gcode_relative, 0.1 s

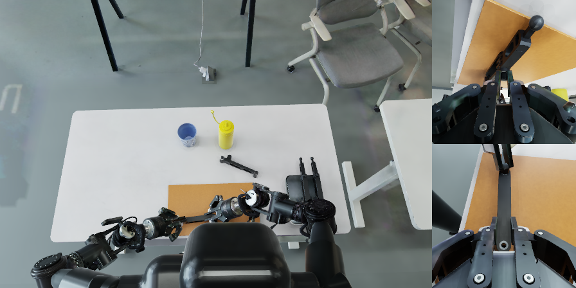R 266 39 35, -9 67 -74, 99 14 0, 20. L 251 137 50, 30 -64 -71, 89 46 -3, 12. Camera 34 -2 1272, 41 1 -91, 0 -100 -1

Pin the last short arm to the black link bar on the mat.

T1 G91 G1 X0.0 Y0.0 Z0.0 A0.0 B0.0 C0.0 S33.7
T2 G91 G1 X0.0 Y0.0 Z0.0 A0.0 B-0.1 C-0.4 S25.7
